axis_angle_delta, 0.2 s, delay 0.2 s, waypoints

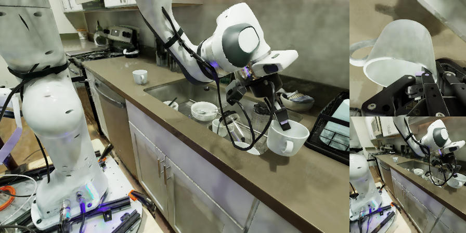R 498 -371 95, 27 -50 -82, 80 59 -10, 11. Camera -5 -492 368, 54 67 -51, 78 -63 -1

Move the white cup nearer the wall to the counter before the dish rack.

position: 0.3 -6.7 -1.0; rotation: -0.96 -0.02 -0.30 0.9; gripper: 0.0
